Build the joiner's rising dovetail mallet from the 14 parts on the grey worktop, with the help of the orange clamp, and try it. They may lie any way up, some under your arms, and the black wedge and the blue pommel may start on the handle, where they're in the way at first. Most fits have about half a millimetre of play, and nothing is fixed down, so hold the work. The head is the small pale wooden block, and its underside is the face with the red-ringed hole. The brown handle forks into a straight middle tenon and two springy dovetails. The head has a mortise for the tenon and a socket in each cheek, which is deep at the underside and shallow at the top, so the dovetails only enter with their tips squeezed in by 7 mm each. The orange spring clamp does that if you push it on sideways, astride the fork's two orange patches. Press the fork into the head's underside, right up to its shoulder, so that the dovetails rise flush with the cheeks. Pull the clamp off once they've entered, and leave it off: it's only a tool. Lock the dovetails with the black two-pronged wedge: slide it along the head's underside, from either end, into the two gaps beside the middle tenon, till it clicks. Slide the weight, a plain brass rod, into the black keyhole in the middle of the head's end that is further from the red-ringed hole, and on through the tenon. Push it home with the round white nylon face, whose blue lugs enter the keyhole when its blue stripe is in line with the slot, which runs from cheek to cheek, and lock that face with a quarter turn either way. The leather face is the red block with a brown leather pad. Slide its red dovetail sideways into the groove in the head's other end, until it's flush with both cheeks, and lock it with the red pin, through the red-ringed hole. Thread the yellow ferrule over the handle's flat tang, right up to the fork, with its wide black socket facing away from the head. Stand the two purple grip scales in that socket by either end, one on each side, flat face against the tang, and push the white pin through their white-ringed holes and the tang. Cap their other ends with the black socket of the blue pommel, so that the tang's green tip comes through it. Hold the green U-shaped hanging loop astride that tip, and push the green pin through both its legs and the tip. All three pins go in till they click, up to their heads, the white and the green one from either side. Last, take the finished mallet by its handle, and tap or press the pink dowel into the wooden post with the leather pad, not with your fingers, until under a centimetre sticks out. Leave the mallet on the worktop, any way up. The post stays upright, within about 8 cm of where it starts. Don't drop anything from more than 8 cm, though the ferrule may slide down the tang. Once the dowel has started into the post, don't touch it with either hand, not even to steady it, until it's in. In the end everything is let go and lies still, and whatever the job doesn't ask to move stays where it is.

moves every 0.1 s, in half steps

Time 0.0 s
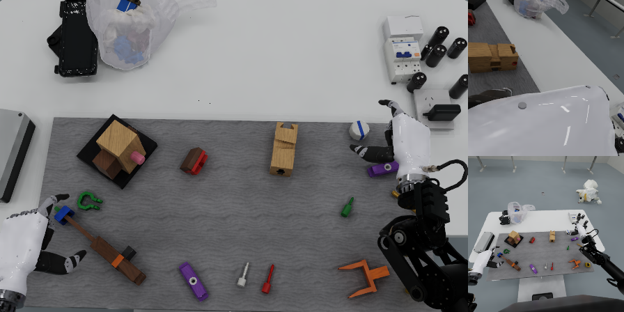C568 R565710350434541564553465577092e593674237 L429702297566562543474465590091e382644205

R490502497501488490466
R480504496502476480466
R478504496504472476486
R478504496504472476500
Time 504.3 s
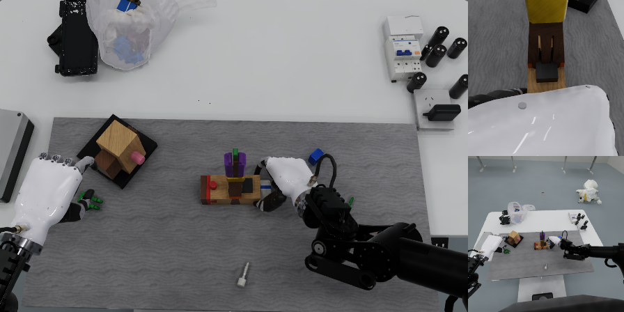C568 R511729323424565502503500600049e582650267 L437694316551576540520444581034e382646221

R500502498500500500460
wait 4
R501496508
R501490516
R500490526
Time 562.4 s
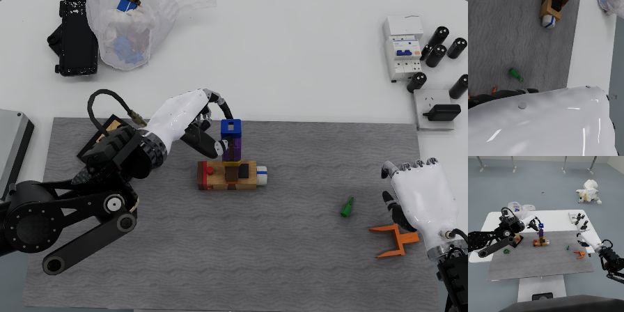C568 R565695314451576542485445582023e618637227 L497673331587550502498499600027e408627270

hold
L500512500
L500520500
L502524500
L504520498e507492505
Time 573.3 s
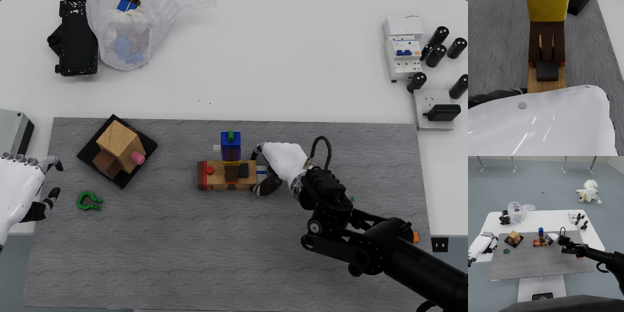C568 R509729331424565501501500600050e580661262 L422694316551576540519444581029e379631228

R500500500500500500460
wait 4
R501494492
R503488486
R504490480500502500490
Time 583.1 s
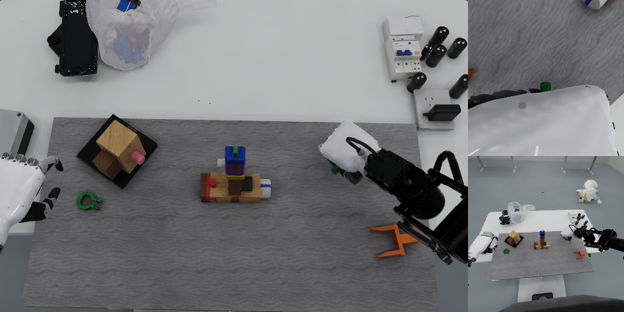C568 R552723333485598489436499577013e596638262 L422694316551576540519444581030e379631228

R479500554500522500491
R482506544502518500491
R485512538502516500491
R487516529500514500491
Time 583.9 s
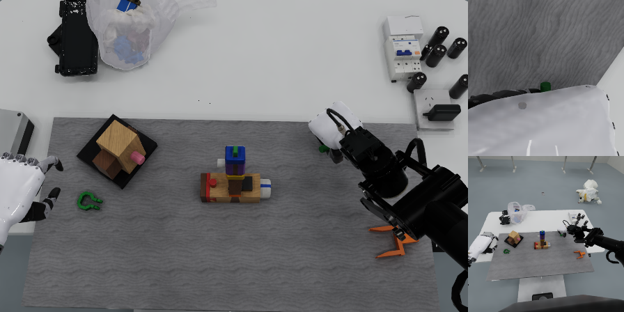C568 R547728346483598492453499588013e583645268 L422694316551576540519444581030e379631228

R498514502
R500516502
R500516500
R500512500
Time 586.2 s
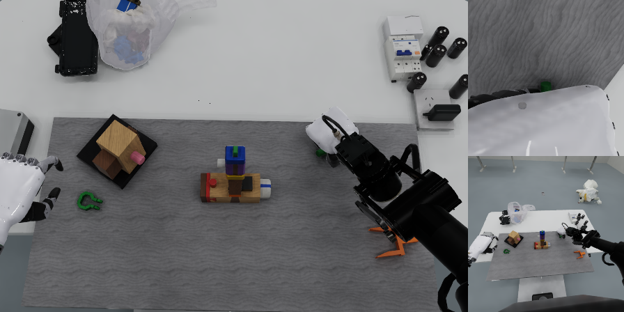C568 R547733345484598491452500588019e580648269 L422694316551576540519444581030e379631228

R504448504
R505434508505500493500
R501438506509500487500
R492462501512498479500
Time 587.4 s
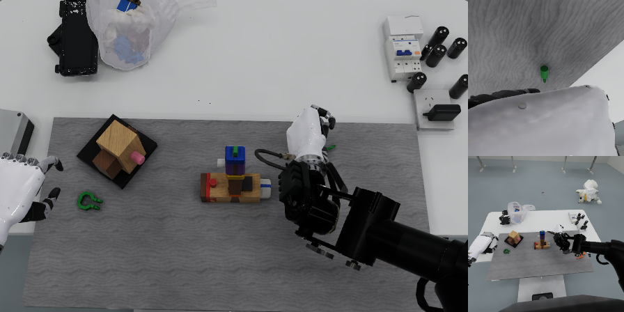C568 R543719345535591521451498587019e572650270 L422694316551576540519444581030e379631228

R487512485516502474500
R492518483507504487500
R495514488
hold
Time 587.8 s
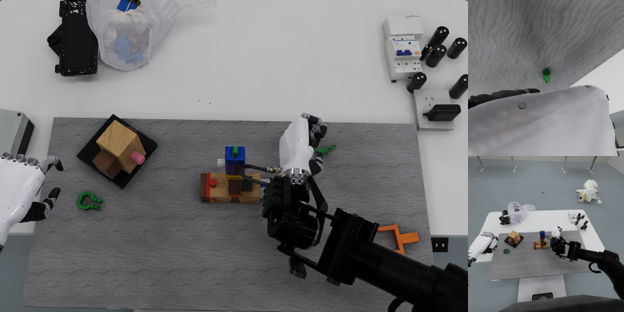C568 R542721342543587525452498588019e569662265 L422694316551576540519444581030e379631228

hold
hold
R507518505
R511534507
R510534503
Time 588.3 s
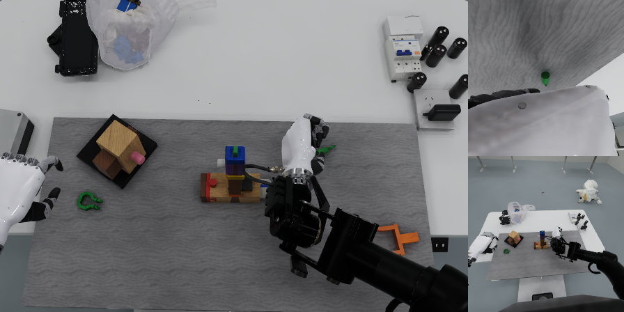C568 R544725344543587525453498588019e568663265 L422694316551576540519444581030e379631228

R508528503
R506524503
R506522501498498498500e492494505
R504518502e493492507
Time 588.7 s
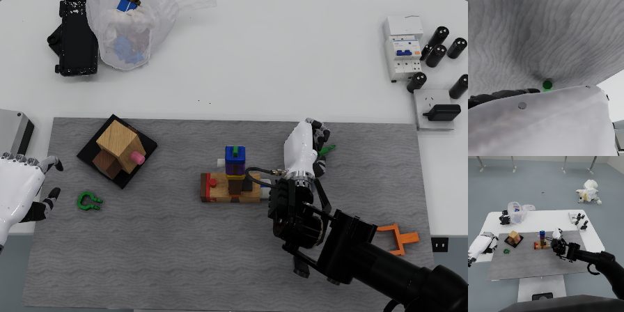C568 R545730344543587524453499588019e567664265 L422694316551576540519444581030e379631228

R503508506
R502510504
R502514502
R504516502
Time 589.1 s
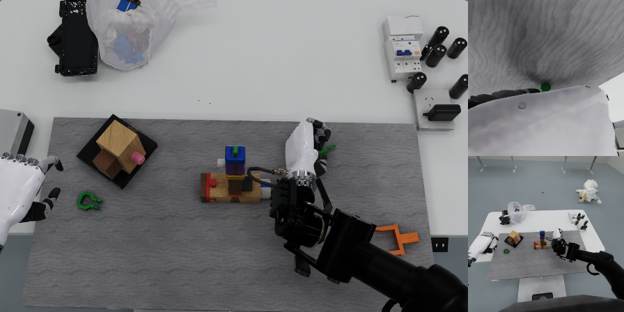C568 R546732345543587525452498588019e566664265 L422694316551576540519444581030e379631228

R502510500
R500504498500498500495
R498502498500498500495
hold
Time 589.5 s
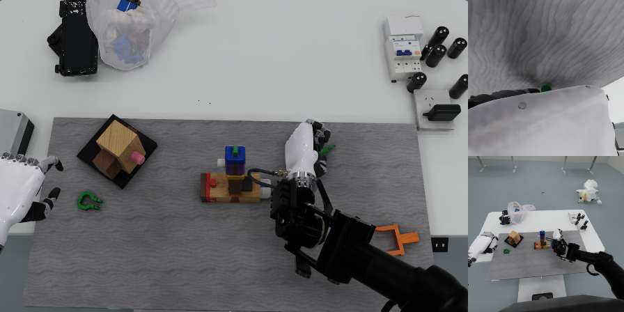C568 R546733345543587525452499588019e565664265 L422694316551576540519444581030e379631228

hold
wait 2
R500502502
hold
R498502500500500500484
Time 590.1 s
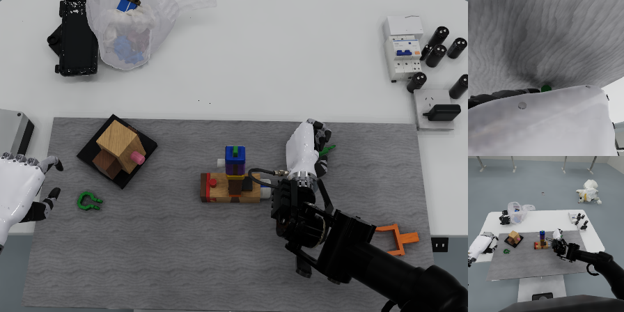C568 R546733345543587525452499588016e565664265 L422694316551576540519444581030e379631228

R498502498500500502484
R500502500500500502491
R500502500500500500491
R500500500500500500491
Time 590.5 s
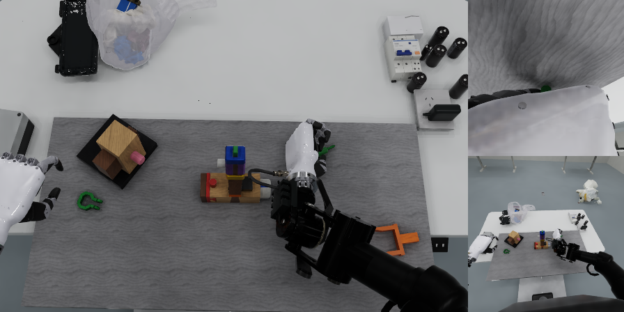C568 R546733345543587525452498588013e565664265 L422694316551576540519444581030e379631228

hold
hold
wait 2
R500472500 L496524500488502505517
R502446500 L494548499475502510517
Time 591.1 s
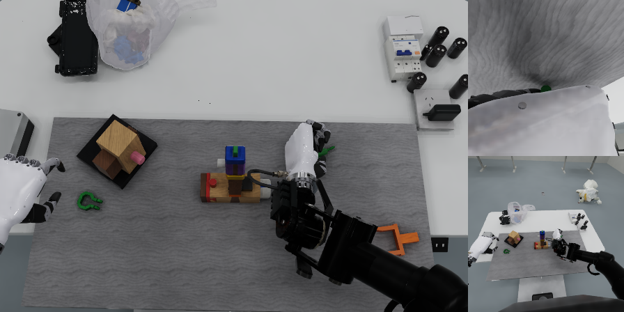C568 R546730344543587525451499587013e568663265 L422698316549580535521450584039e379631228

R512430495501500514491 L494554503473502513510
R521432484501498528491 L497550506473502511500
R530442479503498534491 L495552507473502511500e507522515
R530450475505498536491 L497552508473502511500e510526519
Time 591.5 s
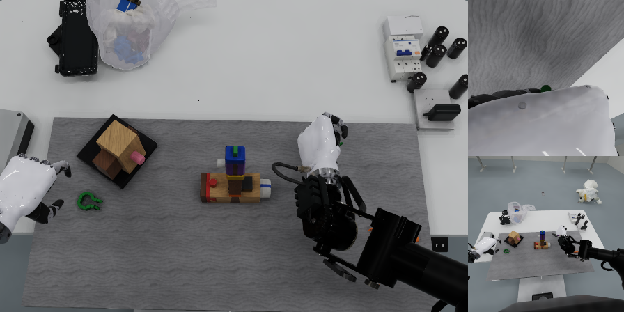C568 R548719341527593526451490587013e583657263 L420708316543588519525468591043e380633231

R531460467503498534491 L498562504471502511500
R533460465505500534491 L501558510471502511500
R531462465505502536491e572494437 L508550517473502509500
R531464463507502535491e566498432 L514548521475504508500
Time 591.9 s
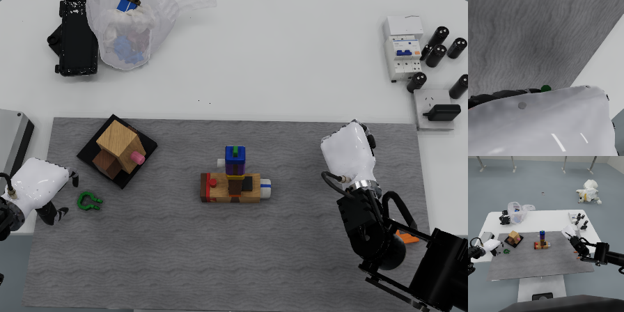C568 R554711333499596530455473585013e601653252 L419722317535594495528495596043e384638238

R531466461507504535491 L514524517486502505500
R530466459507504533491 L511502513
R528464459507504533491 L503498506
R528464457507504533491
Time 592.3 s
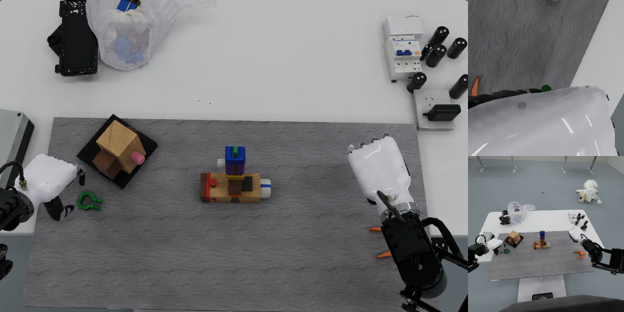C568 R558703325475590535466458584013e611649239 L420724319533594492528499596043e386640241

R527468461507506529491e534484435
R523474468504506526491e525490441
R518480472504504522491
R513488485503502510491
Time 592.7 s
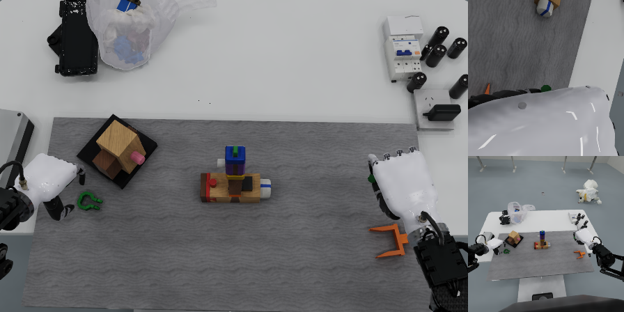C568 R562698319461584539477450583013e616646229 L420724319533594492528498596043e386640242

R509492489503502508491
R507488489503502512491
R509488487501502510491
R509490489503500508491e506502475
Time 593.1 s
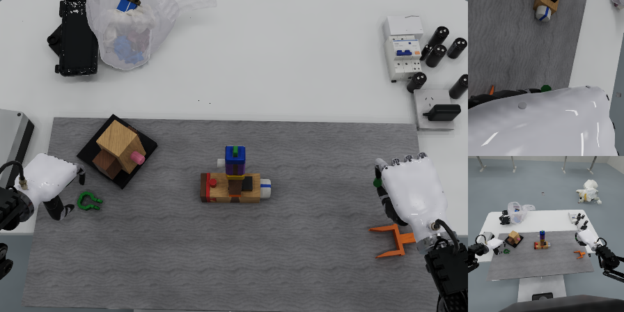C568 R563697317457581540481448583013e617644226 L420724319533594492528498596043e386640242

R505490493503500508491e504508476
R507494493501502506491
R503492494501502506491
R505492493503502506491
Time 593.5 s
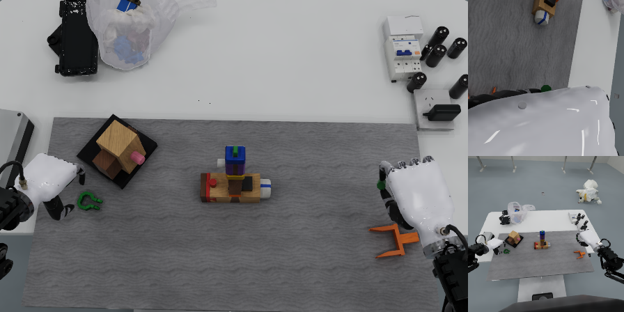C568 R564695315452578541484446583013e618644222 L420724319533594492528498596043e386640242

R503492494503502506491
R504496498
Re499506492
Re499508494
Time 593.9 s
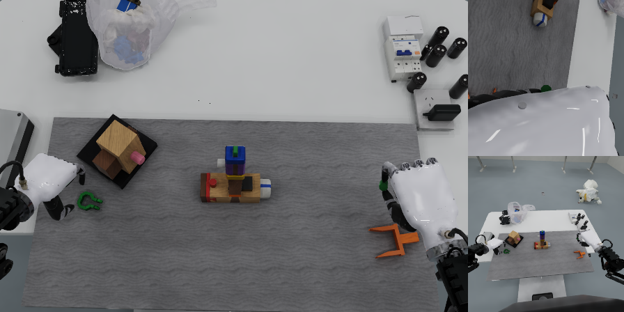C568 R564694314451576542486445582013e618644221 L420724319533594492528498596043e386640242

hold
hold
hold
hold
L504516498
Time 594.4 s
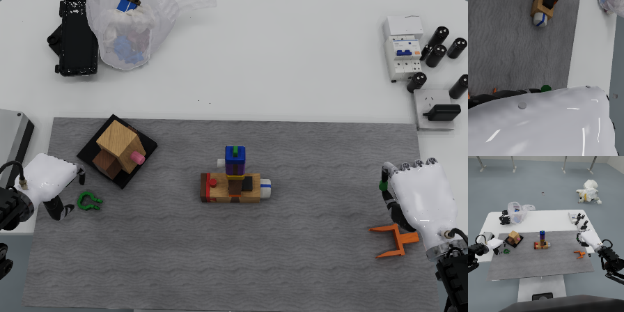C568 R564695314451576542486445582013e618644221 L420724319533594492528498596043e386640242

L506528497
L508530495
L506518497
L506516497
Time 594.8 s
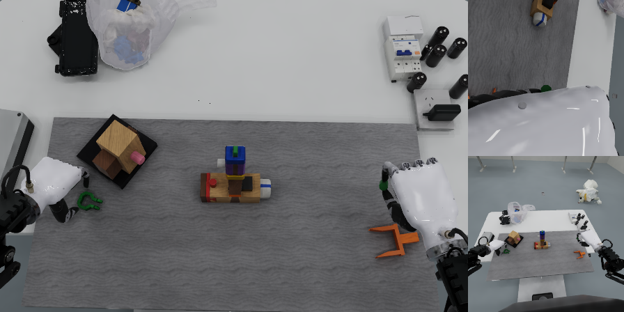C568 R564694314451576543486445582013e618644221 L421729319533594492528498596043e387643243

L504516498
L504516496
L504514498
L504510498
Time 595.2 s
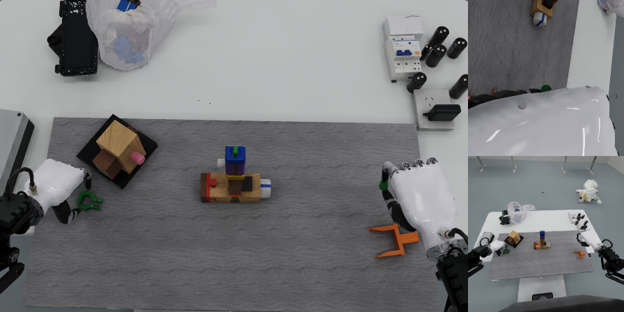C568 R564694314451576543486445582013e618644221 L422731319533594492528498596043e388645243

L504510496
L504512496
L502510496
L502504498500500498493
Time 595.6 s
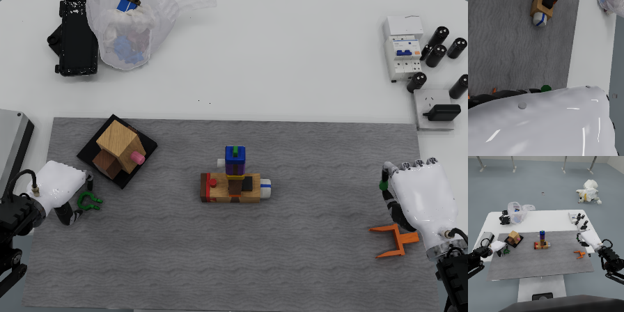C568 R564694314451576543486445582013e618644221 L422733319533594492528498596043e389646243

L502502498500500500493
hold
hold
hold
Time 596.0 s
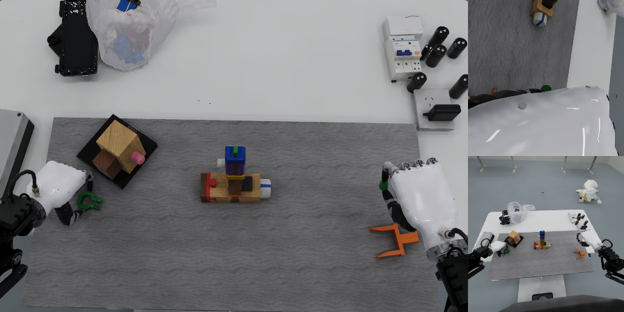C568 R564694314451576543486445582013e618644221 L422733318533594492528498596041e389646243

hold
L500502500
L500504500
L500504500500500500461
L500502500500500500461
L500500500500500500469
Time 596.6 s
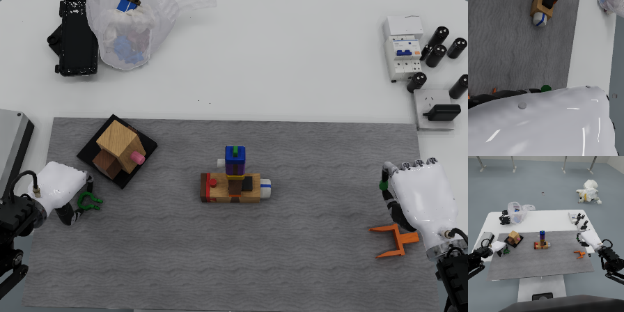C568 R564694314451576543486445582013e618644221 L422733318533594492528498596035e389646243

L500500500500500500469
L500500500500500500469
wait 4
R488496503495496514491 L500472500
R474490506491494529491 L500444500
R479484510491496529491 L496426496504508500490
R481486510492496527491 L497426486506514497490
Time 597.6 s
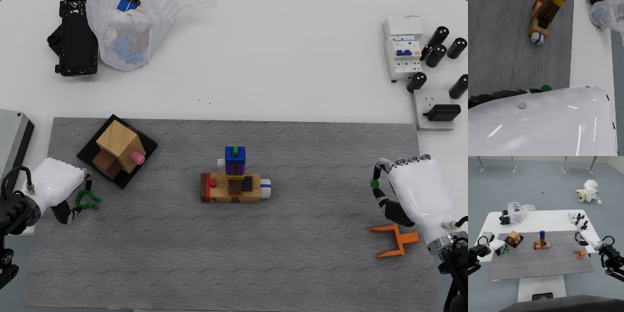C568 R560693315436569535492449586013e618644221 L424724316534593491532498595035e386640241

R485488507494498523491 L494436482506514497490
R483490508494498523491 L507438491506518499490
R479488508494496525491 L524434498506524501490
R485488507494496523491 L526440504506522501490
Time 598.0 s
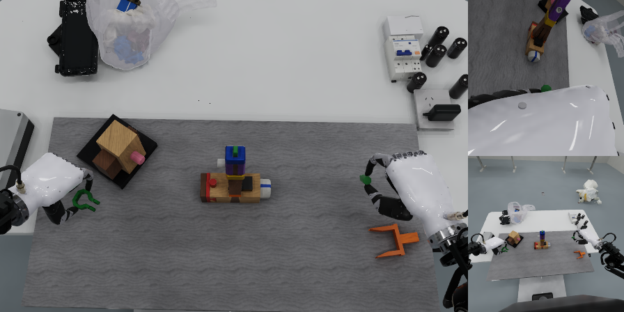C568 R556692316425558530499453588013e618645222 L427712314534593488546495589035e383633239

R483488508494496525491 L533448511506524501490
R481488508492496527491 L546450518506528501490
R484492505494498521491 L540458518506522499490
R485490507494498521491 L544460520508522501490
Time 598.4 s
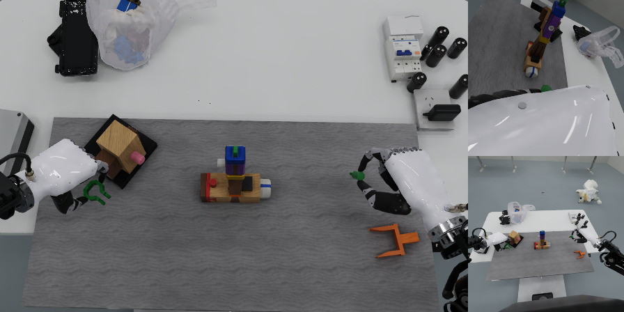C568 R552690317415546525504458591013e617647223 L435704316530594485560493579035e383630241

R478490506492496527491 L552460523508526503490
R483490508494496521491 L550464521508522499490
R484492505494496521491 L550462521510522499490
R481488508492496527491 L554460519510524503490
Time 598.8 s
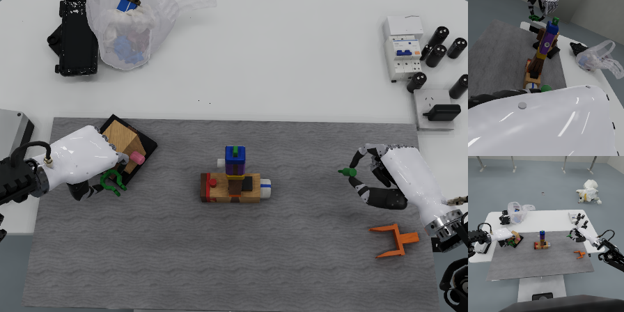C568 R548688318407532520508464593013e616651224 L445697319526595485573490567035e386630246

R484492505492498523491 L550464519510522501490
R484492505494496523491 L552462519510522501490
R480490506494496525491 L556458519512524503490
R483492508494498523491 L554460515512522503490
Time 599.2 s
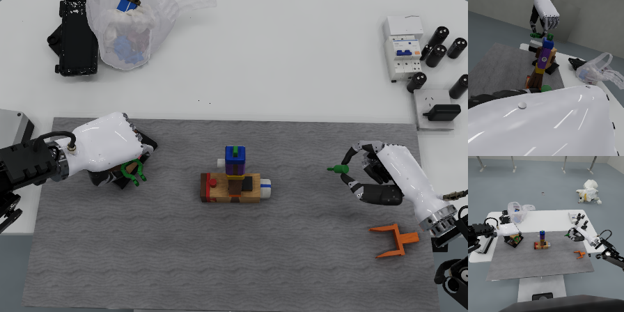C568 R544687319403517517511470595013e614654225 L455690322522597488583487554035e389629252

R482490506494496523491 L554462515512520503490
R482490506492496525491e491512515 L560460515513522505490
R482490506494496523491e491510513 L555460513510522503490
R482494504494496521491 L557458513513522505490
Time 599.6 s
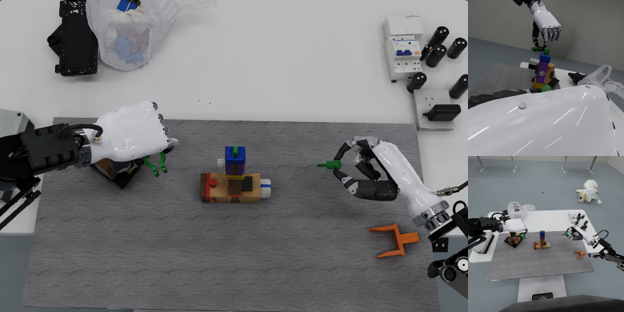C568 R541684320401501514513477596013e612657227 L466684325518598493591487540035e394628258

R480492504492496525491 L560458515515522507490
R482492506492496523491 L559458511513520505490
R482492506492496523491 L557460511513520505490
R480490506492496525491 L561458510515522507490
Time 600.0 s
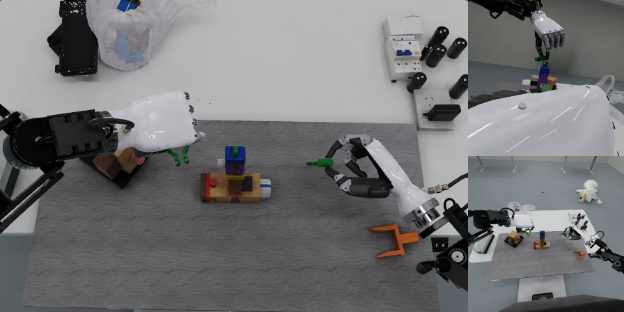C568 R537683320402484511513485598013e609662229 L477676327512599499596488525035e400625264

R482490506494496525491 L559458509515520507490
R482490506494496525491 L561458508515520509490
R480490506492496525491 L563460510515520511490e547458532
R482492506494496523491 L563460508515518509490e545454528
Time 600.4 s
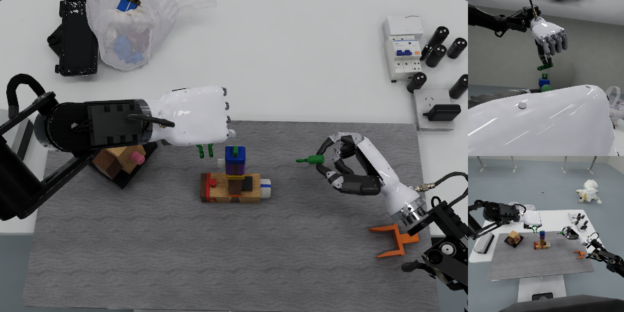C568 R533681321406468509512492599013e605666231 L488670328506600507599494511035e408621270

R481490508492496527491 L565458512519518508490
R475488508491494533491 L569468510519520510490
R471486507491494535491 L551498503511516507490
R471488507489494535491 L528522499506508501490e525486510
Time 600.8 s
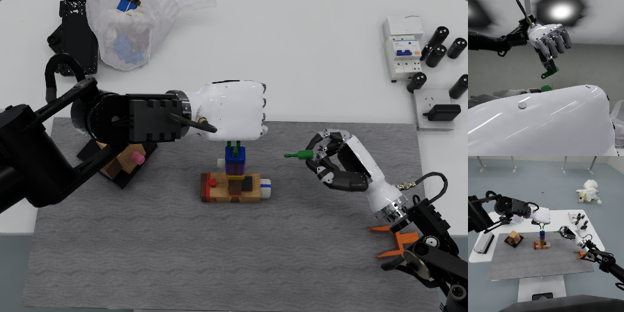C568 R528679322415447508509501600013e599672233 L498668330501599516600499499035e416616274

R469490507489494535491 L508524499e510482503
R467490507489494535491 L506494501
R462494506491494533491 L504490502
R464498503492494527491 L502496502
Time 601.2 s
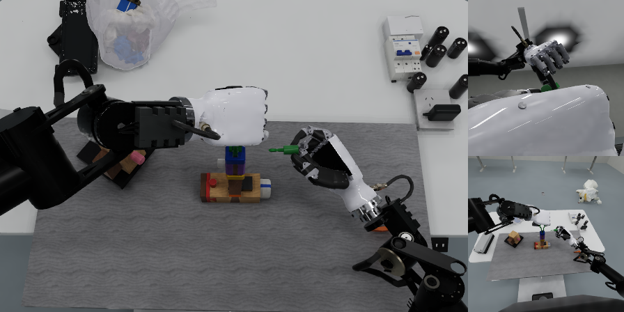C568 R522677324430429509503510599013e590677236 L499669329501599517600499499035e417614274

R468502503494496521491 L500496502
R482500502497498510491e470518497 L500496502e506482499
R484504501e477516494 Le506482499
R488506503 L502490504
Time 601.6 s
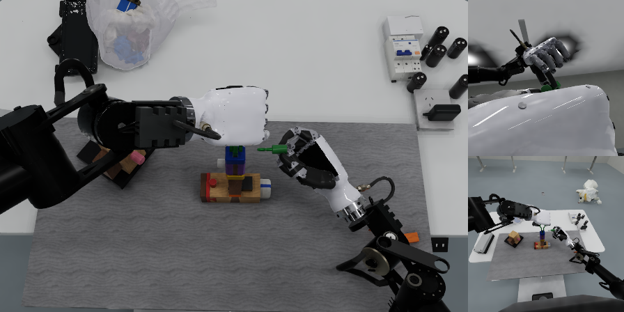C568 R518678324435425510501512599013e585680236 L500669330502598517600498499035e418613274

R486506499
R490504501 L496504500
R490506501498500502491 L498504500
R488506501e482510496
